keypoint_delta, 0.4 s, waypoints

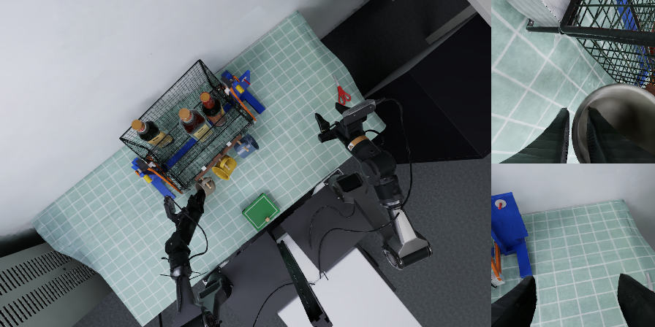R 241 792 181, -37 58 72, 89 0 45, 61. L -163 994 -75, 23 67 70, 5 -73 68, 11. Camera 1085, 0 100 4, 100 0 0

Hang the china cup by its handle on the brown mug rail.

R500501500504498502496499498 L501500502499495505497513487
